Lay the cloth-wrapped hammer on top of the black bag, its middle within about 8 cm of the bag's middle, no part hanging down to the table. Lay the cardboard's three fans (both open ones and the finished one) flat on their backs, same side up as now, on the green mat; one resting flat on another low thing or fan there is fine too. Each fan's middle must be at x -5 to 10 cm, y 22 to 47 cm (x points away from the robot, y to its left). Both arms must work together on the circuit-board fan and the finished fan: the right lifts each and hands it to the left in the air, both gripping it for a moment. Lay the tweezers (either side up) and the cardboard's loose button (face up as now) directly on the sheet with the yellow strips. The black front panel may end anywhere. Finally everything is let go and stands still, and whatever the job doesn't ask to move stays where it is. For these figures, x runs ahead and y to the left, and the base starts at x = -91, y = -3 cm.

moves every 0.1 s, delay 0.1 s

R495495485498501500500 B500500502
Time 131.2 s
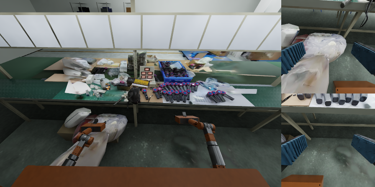C542 R591694382497569573600502502089e597655249 L403702371502566575600497500088e396657237 E500541

R491489470496502500500 L502498501
R486485458495502500500 L502498501
R483483451494502500500 L501499501
R482483449494502500500 L502499501
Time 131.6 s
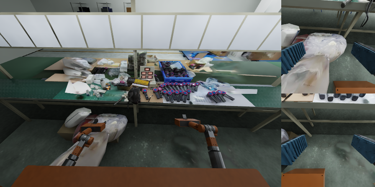C542 R584688365499575567600502499089e593657241 L403702371502566575600497500088e396657237 E500541

R482482449494502500500 L502499501
R482482449494502500500
R482482450494502500500
R482483449494502500500
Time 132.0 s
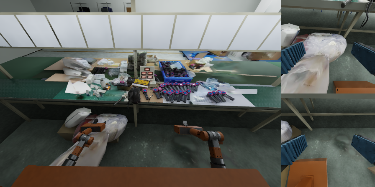C542 R576680342502581559600501496089e586657231 L403702371502566575600497500088e396657237 E500541

R482482449494502500500
R482482450494502500500
R482482451494502500500
R484485459495502501500
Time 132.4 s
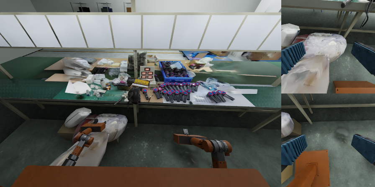C542 R568673320504586550600500492089e578657223 L403702371502566575600497500088e396657237 E500541

R487488468496502501500
R494494483
R499499497
hold
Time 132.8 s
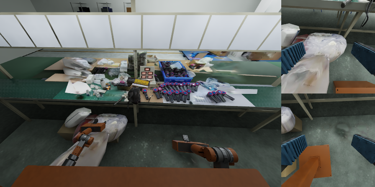C542 R564670311504588547600500491089e573656219 L403702371502566575600497500088e395657237 E500541

hold
L505495503500501499500e497499504
L520484510499505498500e488498515
L540470514498511497500e478495528
L555460512496517497500e469491540
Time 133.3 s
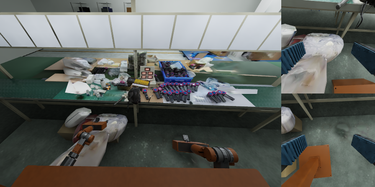C542 R564670311504588547600501491089e573656219 L413695374511567573599494491088e390655244 E500541

L563457500493521499500e462485548
L562460481490525503500e458478552
L551469462487528507500e457471553
L533479445485528512500e457466550
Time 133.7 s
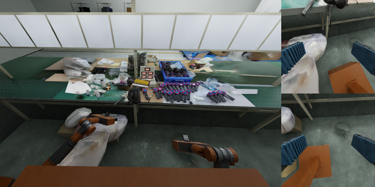C542 R564670311504588547600501491089e573656219 L440680364532579551590491457088e374647264 E500541

L511488435485526516500e460463545
L491493434485523518500e464462537
L477496441487519518500e471466530
L475496456490514514500e479473520
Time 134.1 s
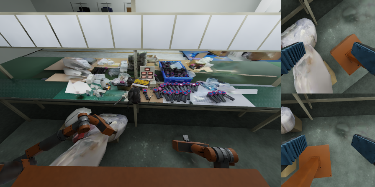C542 R564670311504588547600501491089e573656219 L438677335522595520570499429088e360634280 E500541

L482497475494508509500e488484511
L493498493498503503500e496494504
hold
hold
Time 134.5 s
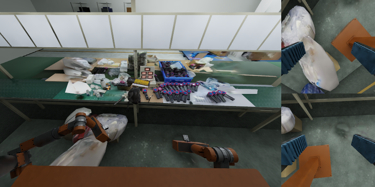C542 R564670311504588547600501491089e573656220 L434677329516598513565499424088e356628285 E500541

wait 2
B505499501
B510498502
B514496502
B517495503
B518495503
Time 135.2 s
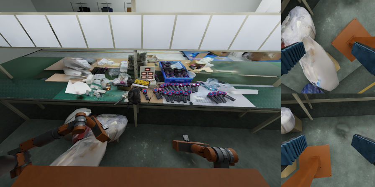C542 R565669321504588547600501491089e575655229 L435676338516598513565499424088e357628293 E500541

B518495504
B518495504
B518495504
B518495504
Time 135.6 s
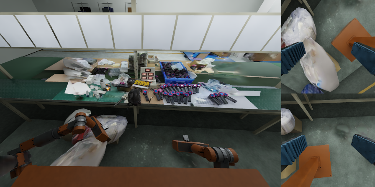C542 R568664312504588547600501491089e577650220 L437671329516598513565499424088e359622285 E500541

B518495504
B518495504
B518495503
B518495503
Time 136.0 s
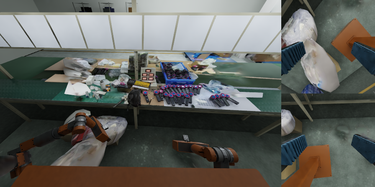C541 R569667318504588547600501491089e579654226 L438674335516598513565499424088e361626290 E500541

B518494504
B518494504
B518494504
B518495504
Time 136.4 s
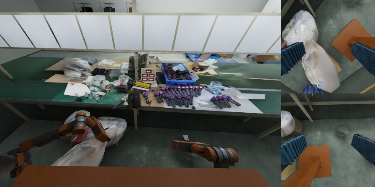C541 R569668315504588547600501491089e578654223 L438675333516598513565499424088e360627288 E500541

B518495504
B518495504
B518495504
B518495504
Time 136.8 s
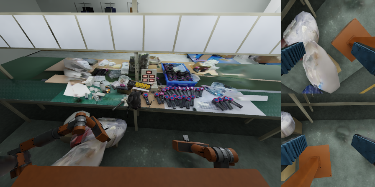C542 R569665312503588547600501492089e579651220 L439672328516598513566499425088e361624283 E500541

B518495503
B518495503
B518495504
B518495504
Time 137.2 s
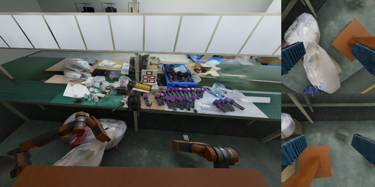C541 R569668313504588547600501491089e578654221 L438675330516598513565499424088e360627286 E500541

B518495504
B518495504
B517494504
B517494503
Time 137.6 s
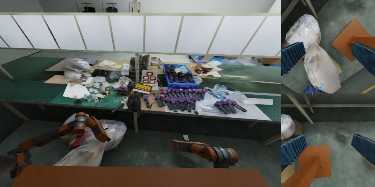C542 R569671314503588547600501492089e579657222 L439678331516598513566499425088e361630286 E500541

B517495503
B518495504
B518495504
B518495504
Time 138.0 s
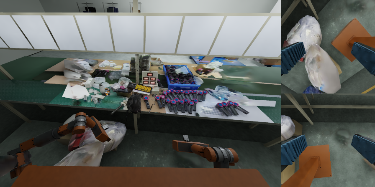C541 R569661317504588547600501492089e578647225 L438668334516598513566499424088e361619289 E500541

B518495504
B518495504
B518495504
B518495504
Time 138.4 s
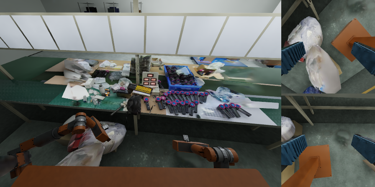C542 R567668314504588547600501492089e577654222 L437675331516598513566499425088e359627286 E500541

B518494503
B518494504
B518494503
B518495504
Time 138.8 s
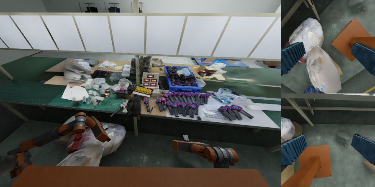C542 R566667315503588547600501492089e576653223 L435674331516598513566499425088e358625286 E500541

B518495504
B518495504
B518495504
B518495504
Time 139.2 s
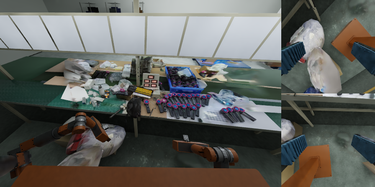C541 R566667315505588547599501489089e573653223 L435674334516598513564499423088e357625291 E500541

B518495504
B518495503
B517495503
B517495504
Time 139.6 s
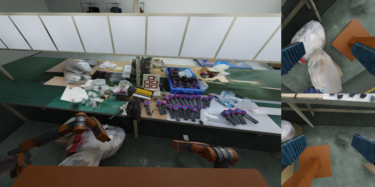C541 R569667320503588547600501492089e579653228 L438673337516598513566499425088e361625292 E500541

B517495504
B518494504
B518494504
B518494504
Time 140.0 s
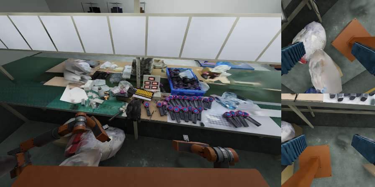C542 R567668318504588547600501491089e577654226 L437675335516598513565499424088e359627290 E500541

B518495504
B518495503
B518495503
B518495504
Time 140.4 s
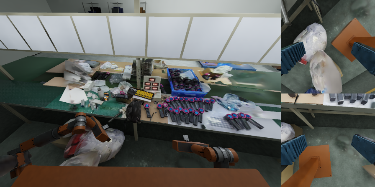C541 R569669315503588547600501492089e579655223 L438676332516598513566499425088e361628287 E500541

B518495504
B518495504
B518495504
B518495504
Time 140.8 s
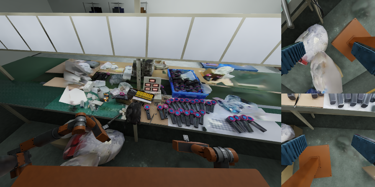C541 R567667315504588547600501491089e576654223 L437674332516598513565499424088e359626288 E500541

B518494504
B518494504
B518494503
B518495503
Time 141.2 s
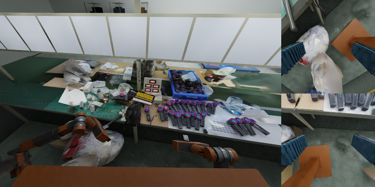C541 R567667315504588547600501491089e576653223 L436674332516598513565499424088e358626287 E500541

B518495504
B518495504
B518495504
B518495504
